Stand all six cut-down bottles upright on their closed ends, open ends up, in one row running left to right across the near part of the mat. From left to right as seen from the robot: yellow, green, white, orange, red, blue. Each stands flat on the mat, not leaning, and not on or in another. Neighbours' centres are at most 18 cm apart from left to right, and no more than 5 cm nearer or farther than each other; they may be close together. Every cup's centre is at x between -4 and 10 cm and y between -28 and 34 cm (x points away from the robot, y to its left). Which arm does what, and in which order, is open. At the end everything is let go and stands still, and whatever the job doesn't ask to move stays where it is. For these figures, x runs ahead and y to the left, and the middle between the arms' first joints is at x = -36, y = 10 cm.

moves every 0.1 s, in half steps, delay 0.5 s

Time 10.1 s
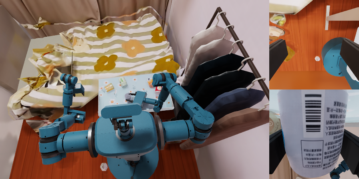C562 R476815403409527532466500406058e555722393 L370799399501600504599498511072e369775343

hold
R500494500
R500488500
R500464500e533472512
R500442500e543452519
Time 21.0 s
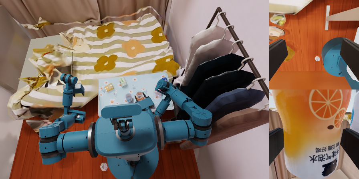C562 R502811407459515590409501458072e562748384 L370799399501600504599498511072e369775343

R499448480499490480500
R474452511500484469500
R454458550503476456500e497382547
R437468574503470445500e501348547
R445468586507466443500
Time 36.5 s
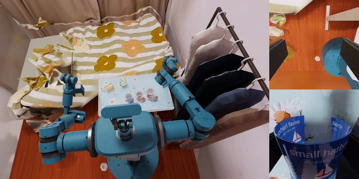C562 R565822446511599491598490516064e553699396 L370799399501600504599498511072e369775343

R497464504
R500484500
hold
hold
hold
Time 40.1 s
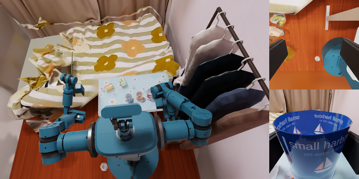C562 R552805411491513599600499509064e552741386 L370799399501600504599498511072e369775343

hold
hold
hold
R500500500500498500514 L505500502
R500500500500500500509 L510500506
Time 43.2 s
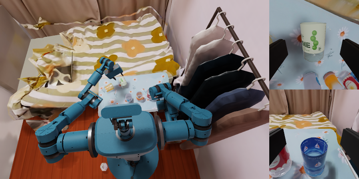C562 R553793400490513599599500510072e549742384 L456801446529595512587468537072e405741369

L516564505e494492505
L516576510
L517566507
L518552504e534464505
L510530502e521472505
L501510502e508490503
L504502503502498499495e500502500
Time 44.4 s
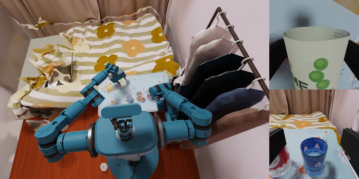C562 R553793400490513599599500510072e549742384 L462822449530595513587468537071e412731372

L502500499500500500495
L500502500500500500495
L500490500500500500508
L500478500
L500454500
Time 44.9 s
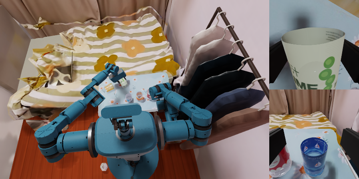C562 R553793400490513599599500510072e549742384 L462822449530595513587468537063e412732372

L498430501
L497446504e468490512
L499468503e477484512
L495486503
L498496501
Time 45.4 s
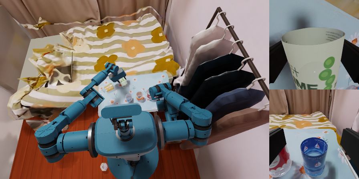C562 R553793400490513599599500510072e549742384 L462818449530595512587468538063e410734372

hold
hold
hold
hold
L502498499504504498500
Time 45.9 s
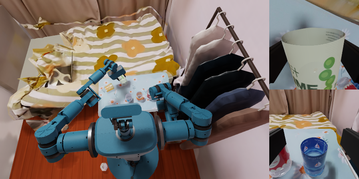C562 R553793400490513599599500510072e549742384 L462809449530595513587468538063e404734373

L502498499507506496500
L504496496521518489500
L510492493535528485500
L507494479552536483500e386612443
L510490470564544481500e384620421
L498494443572544486500
L494490425577540488500
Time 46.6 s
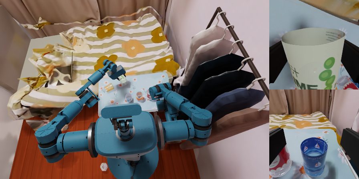C562 R553793400490513599599500510072e549742384 L463807449533593517587463531063e399739371

L482494393581536493500e412630325
L474494372584530494500e427620297
L469500354580522495500
L460502345579516501500
L468518375558508500500
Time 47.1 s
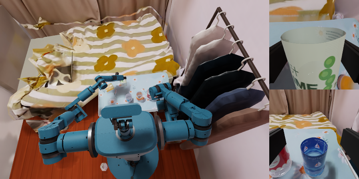C562 R553793400490513599599500510072e549742384 L465801442558566548582450472063e373768350

L476536411538502501500
L487542455521500501500
L495548485
L499538498
L500532500
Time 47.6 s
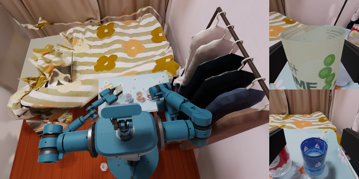C562 R553793400490513599599500510072e549742384 L458798409573518566569490428063e356792302

L500520500
L500508500
hold
hold
hold
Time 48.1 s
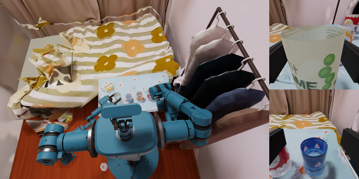C562 R553793400490513599599500510072e549742384 L456807401573509568568500427063e357794286

hold
L500502500500500500514
L500500500500500500509
hold
hold
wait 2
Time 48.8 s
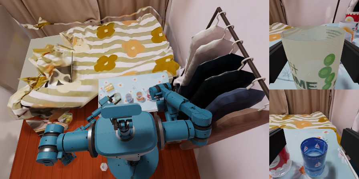C562 R553793400490513599599500510072e549742384 L456809401573509568568500427065e357795286

L500496500
L500490500
L500466500
L500446500
L500430504498500501500
L500420509497500504500
L497440539492498515500
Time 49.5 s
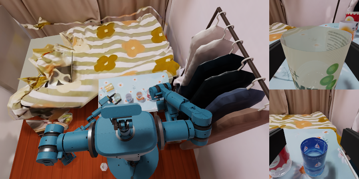C562 R553793400490513599599500510072e549742384 L456809401573509568568500427072e357795286

L495466565483496524500
L485492590477496534500
L476516604471498541500
L453520589473504536500
L434520569477508530500
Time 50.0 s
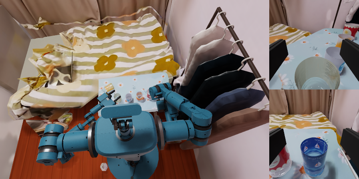C562 R553793400490513599599500510072e549742384 L456795402572511568569499427072e354793289

L407522538483514524500e427408559
L392516512488522517500e414414521
L398516493493520508500
L407510489498516505500
L441508489497510504500e462474483
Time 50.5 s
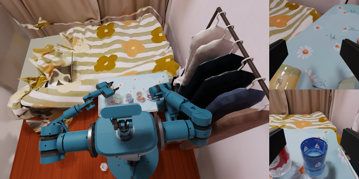C562 R553793400490513599599500510072e549742384 L448797424562550560568503427072e344775328

L470502497e495512482
L493500499
L498502496
hold
hold
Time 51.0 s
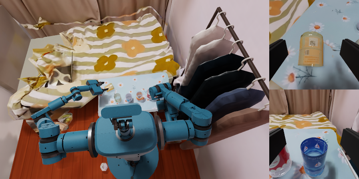C562 R553793400490513599599500510072e549742384 L425801424564562545554504416072e324754335

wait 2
L504506503
L509510504500502500500
L519528511
L526544516e549552500
L529558517e560562495
L531566518
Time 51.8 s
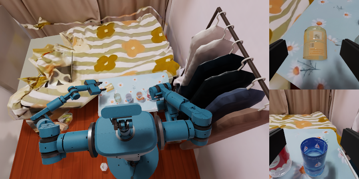C562 R553793400490513599599500510072e549742384 L422802424564563544554504416072e324756333

L526560516
L520550512
L513530507e532526497
L508514503e526522494
L504504503500500500495
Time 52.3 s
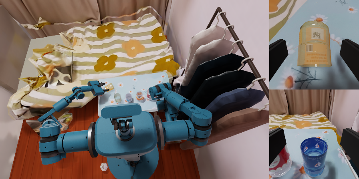C562 R553793400490513599599500510072e549742384 L428813428565563543553504415072e333764333

L500502500500502500495
L500500500500500500495
L500500500500500500495
L500500500500500500495
L500500500500500500495
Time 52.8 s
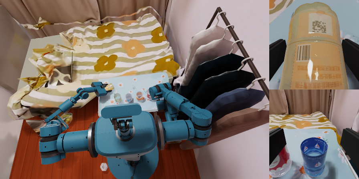C562 R553793400490513599599500510072e549742384 L431821430565562543553504415072e340770333

L502500499500500500495
L500500500500500500495
L500490500500500500508
L498478501
L500452500
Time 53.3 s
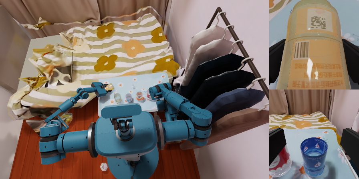C562 R553793400490513599599500510072e549742384 L431822430565563543552504415062e340770334

L501428502
L499442503e498494505
L499464503e503500501
L498486501
hold
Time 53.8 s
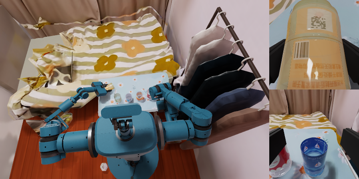C562 R553793400490513599599500510072e549742384 L432819429565563542552503415062e340769334

hold
hold
L498500496496500500500
L499500494490498498500
L495498482470492499500
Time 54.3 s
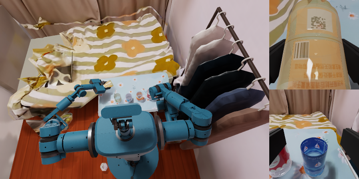C562 R553793400490513599599500510072e549742384 L431808430565563543553504415062e339767335

L494498470451488500500
L494490461435482504500
L492490453423474507500
L494488452422470514500
L496488448422470519500e560456571
L499488449426468526500e574460568
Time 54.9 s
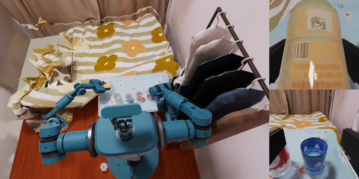C562 R553793400490513599599500510072e549742384 L430809426564569534556489418062e339764339

L503488449427466532500
L505488448431466541500
L506488450434466547500
L507494452442468549500e611468543
L509498455451472549500e618474530
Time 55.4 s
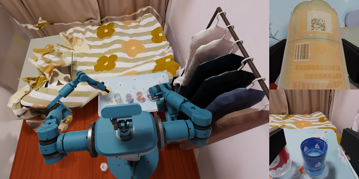C562 R553793400490513599599500510072e549742384 L428808412550586491578451461062e349751356

L512514465466482535500
L509524478478490522500
L504534489488494513500
L504538498
L502534499
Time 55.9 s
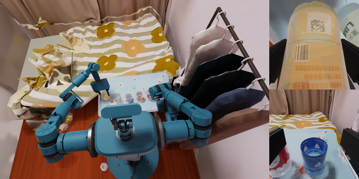C562 R553793400490513599599500510072e549742384 L427807397523583449597482515062e373741370

L501528497
L500516500
L500508500
Le503508496
Le500510496
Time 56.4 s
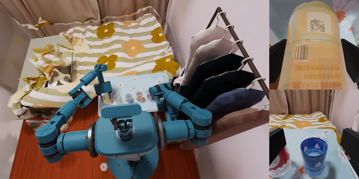C562 R553793400490513599599500510072e549742384 L429814393516578439597499524062e389738373

hold
hold
hold
L502500499500500500514
L500498500500500500510
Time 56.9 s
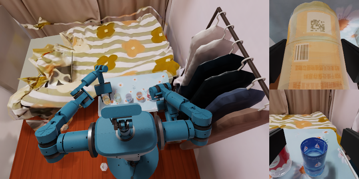C562 R553793400490513599599500510072e549742384 L428818394515578439597500524062e392738373

L500500500500500500505
hold
hold
hold
L500496500
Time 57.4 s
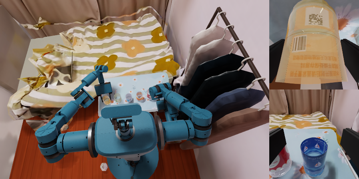C562 R553793400490513599599500510072e549742384 L428817393515578439597500524069e392738373

L498492501
L498470505
L497452508
L497436513
L496424515
L496430515
L497442513
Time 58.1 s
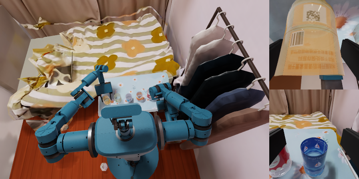C562 R553793400490513599599500510072e549742384 L429817393515578439597500524072e392738373

L499466507
L499484503
L500494500
hold
hold
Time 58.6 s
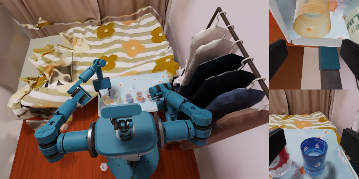C562 R553793400490513599599500510072e549742384 L428799396515578439597500524072e388733375

hold
hold
hold
hold
hold
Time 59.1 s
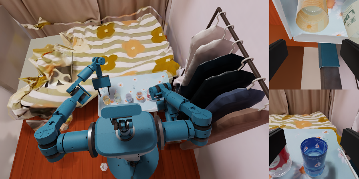C562 R553793400490513599599500510072e549742384 L428795397515578439597500524072e387731375

hold
hold
hold
hold
hold
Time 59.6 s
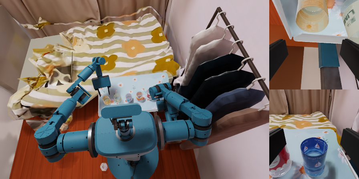C562 R553793400490513599599500510072e549742384 L428795397515578439597500524072e387731375

hold
hold
hold
hold
hold
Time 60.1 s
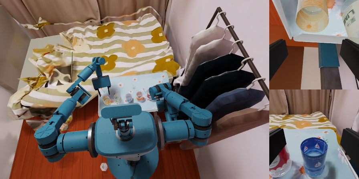C562 R553793400490513599599500510072e549742384 L428795397515578439597500524072e387731375

done
